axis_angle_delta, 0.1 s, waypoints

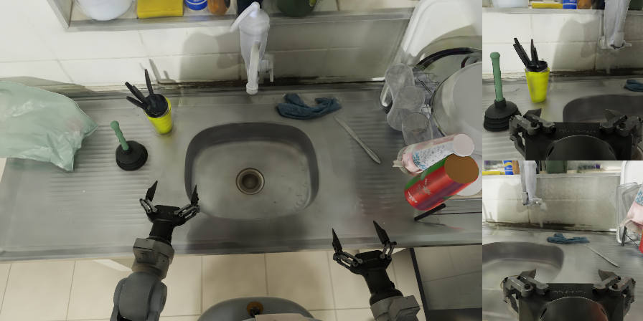R 297 -224 115, 95 14 -28, 14 -99 0, 102. L 423 211 111, 95 -16 -28, -16 -99 2, 102. Camera 100 56 955, 41 -1 -91, -4 -100 0

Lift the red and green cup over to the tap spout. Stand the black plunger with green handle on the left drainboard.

right position: -0.1 -0.3 0.4
left position: 0.2 0.2 0.1; gripper: 9.4
